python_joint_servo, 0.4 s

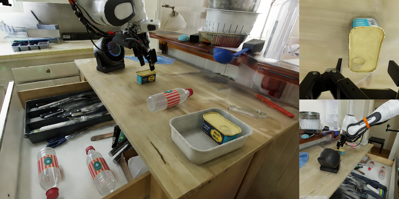R joints -12 29 5 -96 -4 142 5, 745 -104 74, 31 -4 -95, 17 98 1, 75. Camera 192 -631 312, 65 59 -47, 69 -72 4
arm.servo_j([-0.211, 0.499, 0.083, -1.671, -0.064, 2.477, 0.080])
arm.gripper.move(0.075)

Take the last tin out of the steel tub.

arm.servo_j([-0.160, 0.478, -0.002, -1.546, -0.071, 2.254, 0.422])
arm.gripper.move(0.068)
